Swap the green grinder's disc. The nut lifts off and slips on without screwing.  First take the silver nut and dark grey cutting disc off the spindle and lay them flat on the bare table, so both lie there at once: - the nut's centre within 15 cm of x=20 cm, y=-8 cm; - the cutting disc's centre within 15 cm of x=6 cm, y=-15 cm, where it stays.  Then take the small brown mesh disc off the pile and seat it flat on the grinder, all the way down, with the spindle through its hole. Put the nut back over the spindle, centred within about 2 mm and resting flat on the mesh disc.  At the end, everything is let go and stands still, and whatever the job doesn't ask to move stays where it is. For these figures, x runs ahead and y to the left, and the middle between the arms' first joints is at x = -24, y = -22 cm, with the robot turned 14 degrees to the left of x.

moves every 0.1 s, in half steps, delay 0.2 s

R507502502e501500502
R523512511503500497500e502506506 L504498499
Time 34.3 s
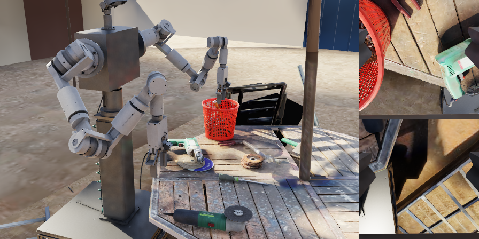C520 R479660564501600500465500406076e431625546 L557661783497600498463497407075e531629825

R549524518505498492500e502510512 L504498499
R570534524507498489500e506512517
R588540526505498485500e509514520
R606548528505498483500e511516526
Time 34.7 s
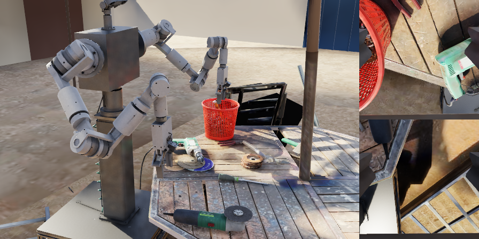C520 R487662566506600502466504406075e432626547 L557661783497600498463497407075e531629825

R616554528504498482500e515516529
R622558526503496478500e513518529
R624560521500496477500e511518532
R621564518496496478500e514518533
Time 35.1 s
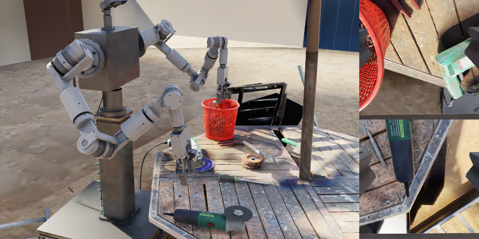C520 R510672570519598505468511406075e435628552 L557661783497600498463497407075e531629825

R618564515493494479500e515516535
R610562511490494478500e514516533
R601558510490494478500e510516533
R589554511489492481500e509514531
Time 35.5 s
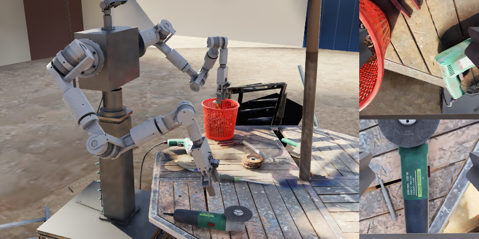C520 R537684573536593502474512404075e437632558 L557661783497600498463497407075e531629825

R575546509488492483500e510512528
R563540509488492485500e509510524
R548532510492492488500e506508521
R533524509493494492500e504506516
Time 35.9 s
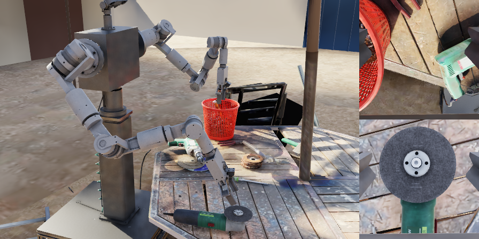C520 R555693573549587496480507402075e440634564 L557661783497600498463497407075e531629825

R519516506496496495500e503504509
R506510506e499502504
R498506505
R498506505
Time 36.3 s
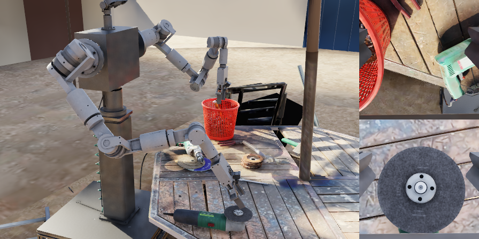C520 R562697574554584494484504401075e441635566 L557661783497600498463497407075e531629825

R498506507
R498506505
R496506506
R496506506
R498506505
R498504505
R498504507
R498506507
R498506505
R498506505
R498506505
R494512506501500502474
R491514505500500500474
R491514505500500500481
R491514503
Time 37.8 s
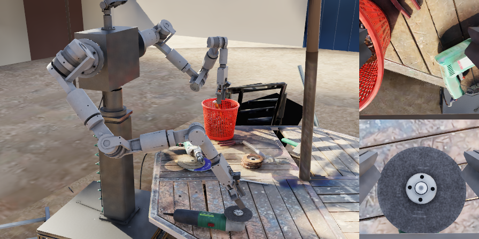C520 R562698574554584494484504401059e440635566 L557661783497600498463497407075e531629825

R493510505
R492512503
R494510502
R494508502
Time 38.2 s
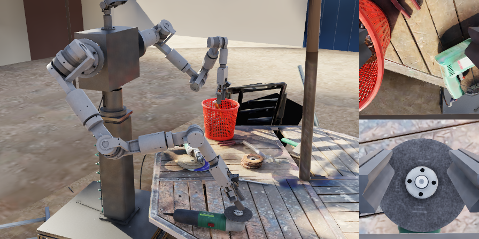C520 R560700574553584494484504401048e439636567 L557661783497600498463497407075e531629825

R495508504
R495508504
R495508504
R497506503
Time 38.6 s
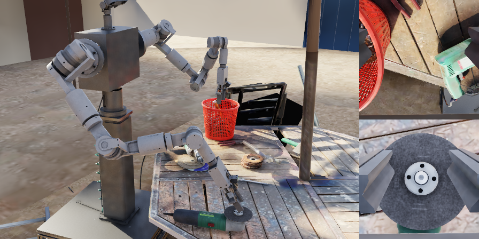C520 R559701574553584494484504401048e438637567 L557661783497600498463497407075e531629825

R499506503
R501506502
R501506502499500503500
R500506500
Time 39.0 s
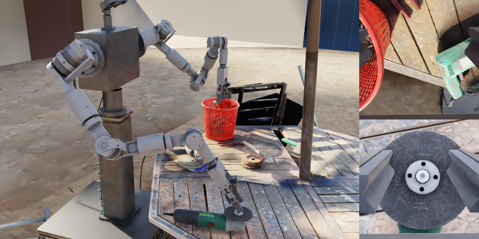C520 R559702575554584494484504401048e438637567 L557661783497600498463497407075e531629825

R503504501
R501504502
R499506503
R499506503
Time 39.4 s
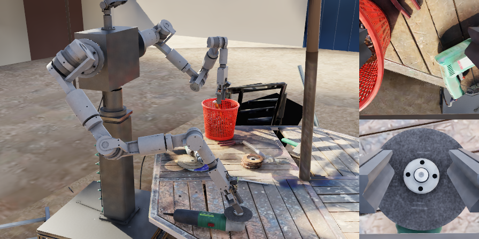C520 R559703574553585494483503401048e438637567 L557661783497600498463497407075e531629825

R499506503499500503500
R499506503
R499506503
R499504503
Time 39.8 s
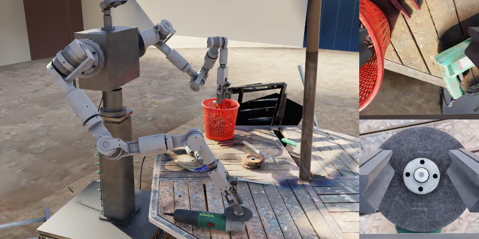C520 R559704574552585493483502401048e439637568 L557661783497600498463497407075e531629825

hold
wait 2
R498506501
R500508500
R497508499499500503500
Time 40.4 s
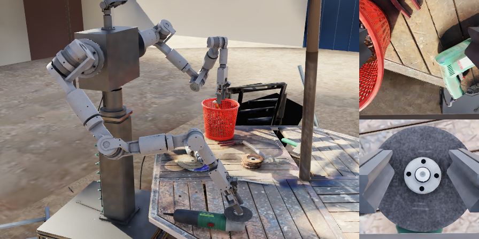C520 R559704575552585493483502401048e439637568 L557661783497600498463497407075e531629825

R498508501
R498510501
R498510501501500502500
R497508499
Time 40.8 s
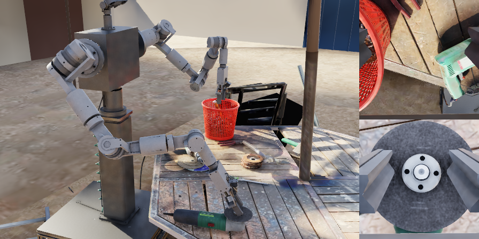C520 R559706574551586493483502401048e439637568 L557661783497600498463497407075e531629825

R497508499499500503500
R500504500499500503495
R501502502500500500495
R501502502500500500492
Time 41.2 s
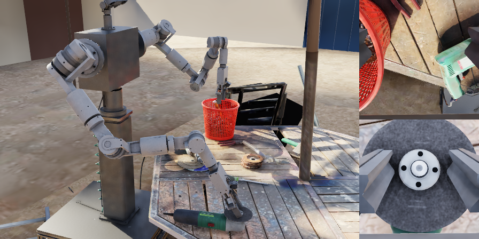C520 R558708574550586493483501401048e440637569 L557661783497600498463497407075e531629825

R498502501500500500492
R498500501500500500492
R500500500500500500492
R501500502500500500492
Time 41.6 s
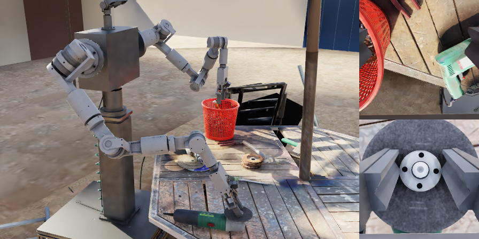C520 R559708574550587492483501401037e440637569 L557661783497600498463497407075e531629825

R501500502500500500495
R498502501500500500495
R500494500500500500506
R499486498
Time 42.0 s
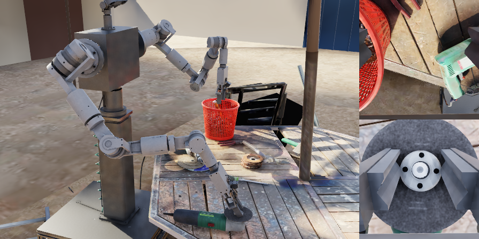C520 R559708574550586492483501401035e440637569 L557661783497600498463497407075e531629825

R499484498
R499484498
R499484498
R499484496
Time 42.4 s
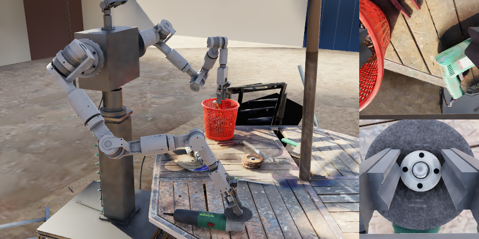C520 R558706574549587492484501401035e440636568 L557661783497600498463497407075e531629825

R499480503
R499476509
R500474511
R497474510
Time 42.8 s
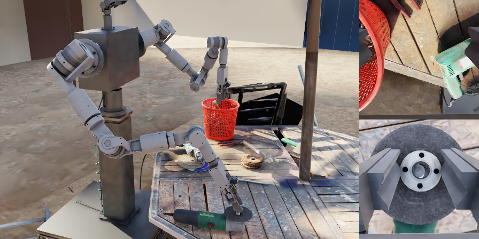C520 R558702574549587492483500401035e440636567 L557661783497600498463497407075e531629825

R497472510
R498480507
R500482506
R499478509
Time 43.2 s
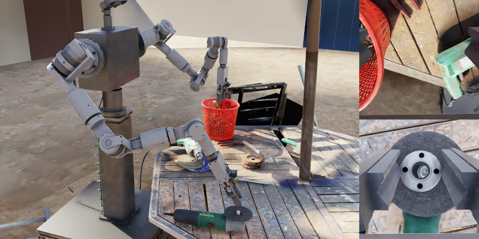C520 R557697576549587492484501401035e441635567 L557661783497600498463497407075e531629825

R500472511
R498472511
R497474510
R498482507
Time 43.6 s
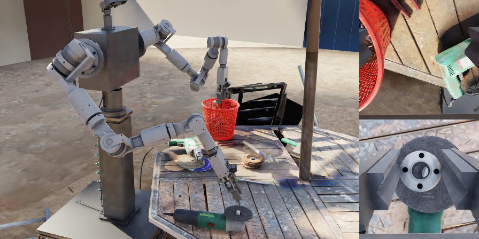C520 R557692578549587492484501401035e443634567 L557661783497600498463497407075e531629825

R499492503
hold
hold
hold
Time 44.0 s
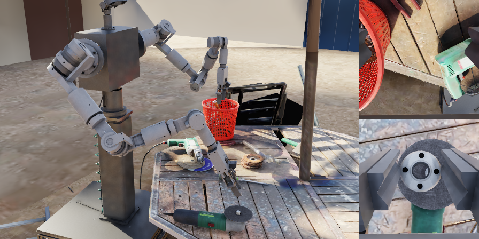C520 R557689579549587492484501401035e443634568 L557661783497600498463497407075e531629825

hold
R501528538501494502500e500510517
R492592631499476503500e492534560
R471652740499454503500e478556606
R442670801501444502500e468562629
R458596685503468501500e480534580
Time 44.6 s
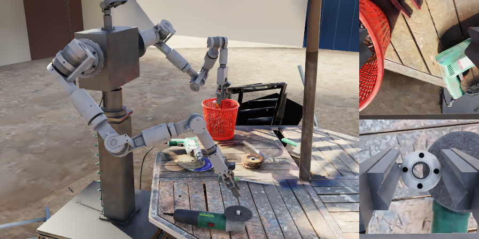C520 R557700597550587497495499400035e443637575 L557661783497600498463497407075e531629825

R455568659502474499500e479524567
R458558645501474496500e479520561
R467534591502484499500e485512535
R495506515
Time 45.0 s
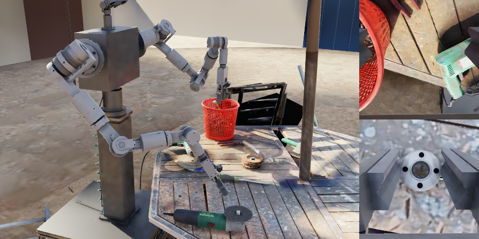C520 R547723640549587511522500402035e438645592 L557661783497600498463497407075e531629825

hold
hold
hold
hold
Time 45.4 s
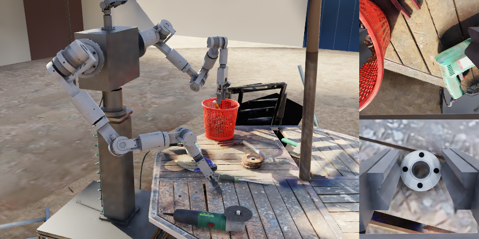C520 R544725647548587514526501404035e436647596 L557661783497600498463497407075e531629825

R498510501
R497520503
R497514503
R498508501
R500508500
R500506500500500500515
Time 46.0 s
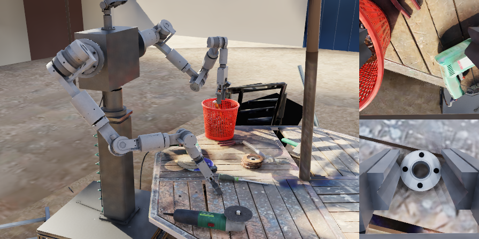C520 R545727647548587513526501403035e436647597 L557661783497600498463497407075e531629825

R499502503500500500515
R501500502500500500512
hold
hold
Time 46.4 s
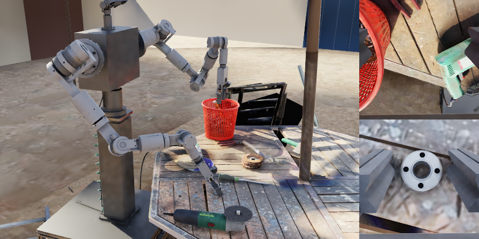C520 R545728647548587513526500403048e436647597 L557661783497600498463497407075e531629825

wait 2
R501488497
R503476497
R505472496
R505480496
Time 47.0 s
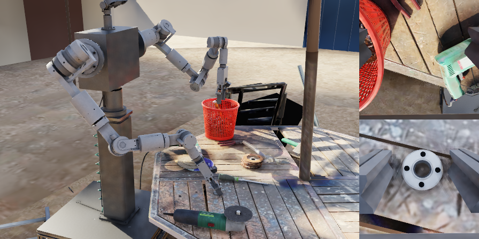C520 R544727647548587513526500404049e436647597 L557661783497600498463497407075e531629825

R502480493500500500495
R498476490500500500495
R500478489500500500492
R500490494500500500492
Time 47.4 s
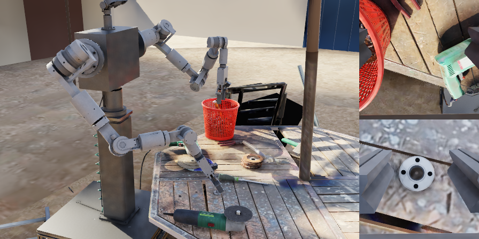C520 R545722645548587513527500404046e437646595 L557661783497600498463497407075e531629825

R499498498500500500492
R500500500500500500492
R500500500500500500492
R500500500500500500492
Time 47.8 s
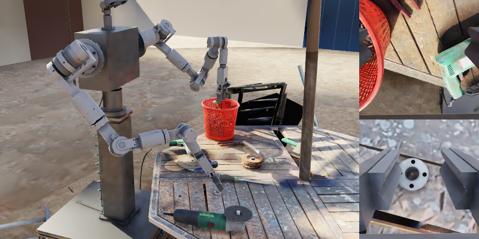C520 R545720644548587513526500404034e437646594 L557661783497600498463497407075e531629825

R500500500500500500493
hold
hold
hold
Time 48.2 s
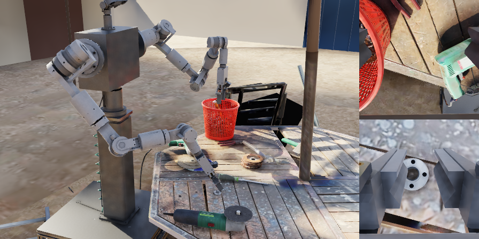C520 R545720644548587513526500404023e437646594 L557661783497600498463497407075e531629825

hold
R498502488505504502500e499500492
R492500454515516512500e497498474
R488492413529530521500e495492451
R487476388540540524500e489488429
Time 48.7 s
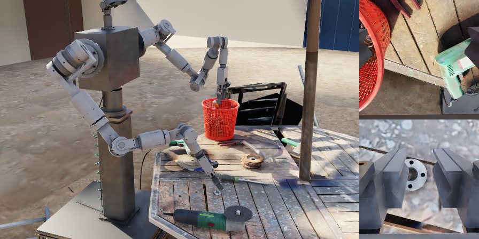C520 R545720642547587515524503403022e437646592 L557661783497600498463497407075e531629825

R492452377547542524500e485484418
R497428380549540518500e485480416
R504412392546536511500e480480422
R506416411537526504500e482482438
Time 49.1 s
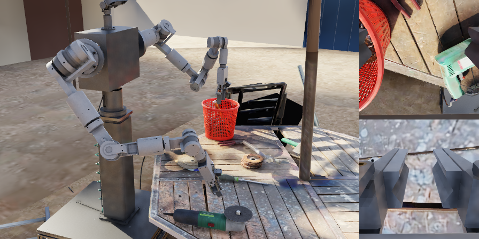C520 R543712620539587530494535406022e435643579 L557661783497600498463497407075e531629825

R506442445523514500500e488488462
R501478478509506501500e495494485
R499496496
hold
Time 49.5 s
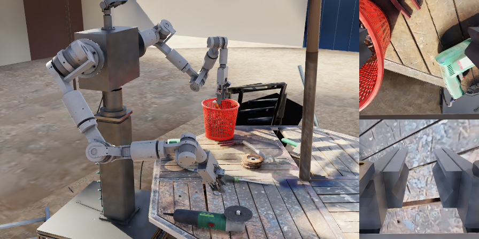C520 R544698605542580543478555419022e432640568 L557661783497600498463497407075e531629825

hold
hold
R501502496504502499500e493502498
R500504483516510498500e479506495
R501506461533522497500e462510488
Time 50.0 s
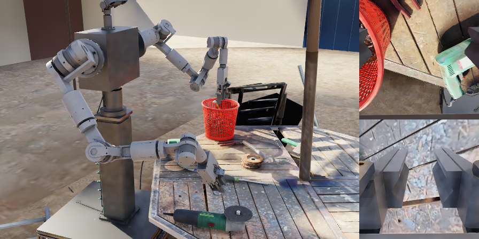C520 R544698605542580543478555420022e431640567 L557661783497600498463497407075e531629825

R505506430543536495500e447512483
R504506394546546492500e438512482
R503506365543550491500e438510482
R496508353535550492500e445506484
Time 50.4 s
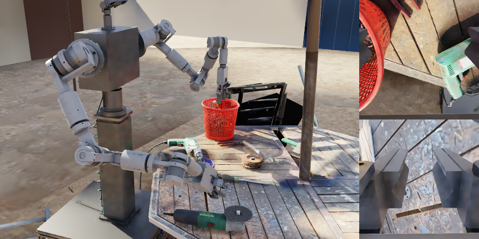C520 R545699594554566552467574441022e424642565 L557661783497600498463497407075e531629825

R490508365525542493500e455504487
R489508410516528496500e471502491
R493504464506512498500e488500496
R498502494
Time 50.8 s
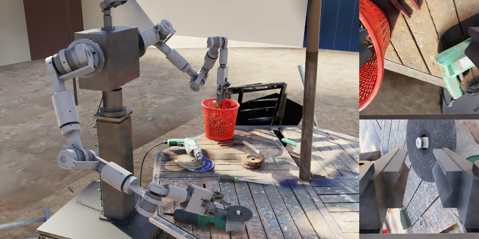C520 R544700567573551545458586472022e413643562 L557661783497600498463497407075e531629825

hold
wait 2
R503510501
R505522502
R503518503
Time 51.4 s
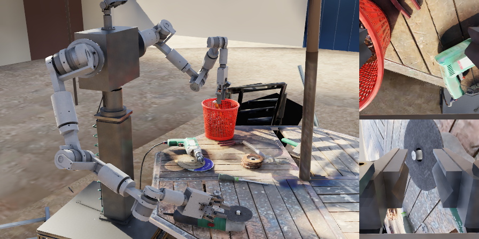C520 R543700564575549544458587475022e412643562 L557661783497600498463497407075e531629825

R503518503
R506524504
R505516502
R508510505
